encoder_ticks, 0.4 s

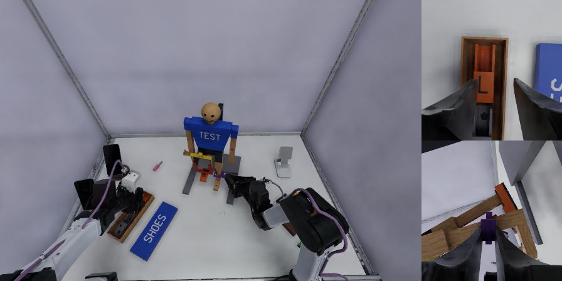R joints 23 105 30 60 1 103, 401 -104 103, 90 35 -25, -31 11 -95, 15. L joints 3 69 32 -6 18 17, 310 278 85, 72 -28 -64, -37 -93 -1, 41. Camera -79 -18 836, 69 -1 -72, -2 -100 0
2310,3246,2393,2725,2062,3218,15,2078,2828,2407,1982,2251,2242,41

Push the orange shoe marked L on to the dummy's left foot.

2313,3234,2378,2709,2059,3219,0,2138,2836,2437,1909,2328,2323,41
